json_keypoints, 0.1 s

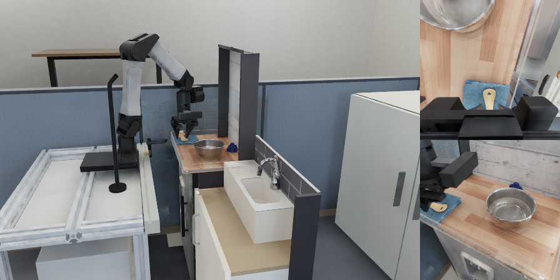R 228 165 24, 1 -8 -100, -98 -18 1, 41. Camera 60 -1279 486, 19 93 -32, 98 -20 0
{"arm": {"points": [226.9, 174.4, 143.8, 257.8, 170.0, 24.0, 198.0, 159.1, 24.4]}}

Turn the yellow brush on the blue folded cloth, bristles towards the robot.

{"arm": {"points": [227.2, 174.4, 143.9, 254.6, 169.5, 24.1, 201.3, 159.9, 24.5]}}
